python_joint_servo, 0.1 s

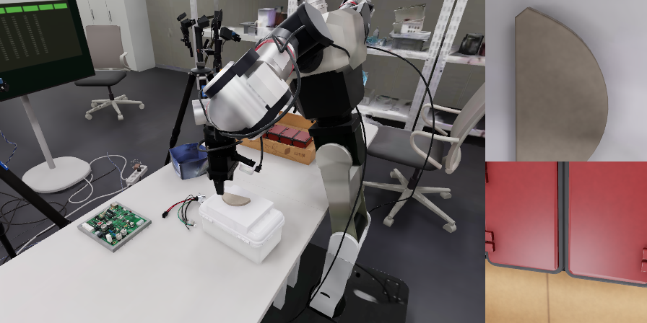R joints -2 -99 54 -138 -2 42 92, 142 -347 175, 28 0 -96, -96 -2 -28, 88. L joints 21 76 -3 -140 -125 -72 31, 118 332 202, -7 -2 -100, -24 97 0, 67. Camera -332 924 745, 46 -71 -53, -84 -54 0
right.servo_j([-0.028, -1.730, 0.936, -2.416, -0.028, 0.729, 1.608])
right.gripper.move(0.088)
left.servo_j([0.372, 1.333, -0.059, -2.452, -2.178, -1.253, 0.546])
left.gripper.move(0.067)

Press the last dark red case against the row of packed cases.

finish()
